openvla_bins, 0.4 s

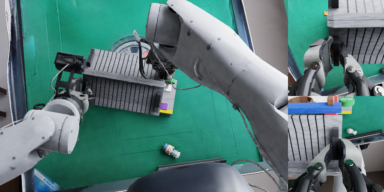R 52 -70 862, -2 27 96, 99 16 -2, 10. L -163 -20 859, 9 -37 92, 98 17 -3, 10. Camera 1147, 0 -17 -98

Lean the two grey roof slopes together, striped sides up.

128 128 128 129 128 128 57 128 128 128 129 129 128 56
